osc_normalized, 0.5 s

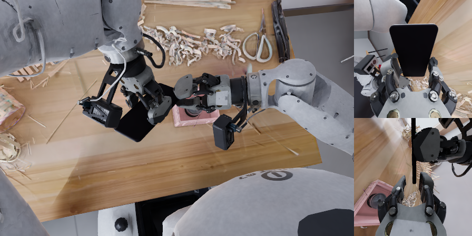R 304 32 165, 11 94 -31, 59 19 79, 35. L 284 105 173, -61 -22 -76, 53 60 -60, 72. Camera 170 173 844, 13 -18 -97, -17 -97 16

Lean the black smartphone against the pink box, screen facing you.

[0.006, 0.037, -0.014, 0.000, 0.000, 0.000, 1.00, 0.001, 0.003, -0.002, 0.000, 0.000, 0.000, 0.49]
